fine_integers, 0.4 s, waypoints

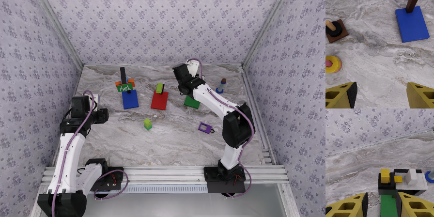R 466 -150 217, 81 -28 -52, -33 -95 1, 28. L 250 312 199, 64 1 -77, 2 -100 0, 53. Camera -169 -1 957, 50 0 -86, 0 -100 -1
46637,-15030,21660,25669,-4232,14374,2837,25041,31185,19942,-29470,-356,-10693,5349

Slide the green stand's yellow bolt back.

47153,-15217,21877,25471,-4337,14553,2843,25038,31177,19946,-29478,-355,-10670,5376
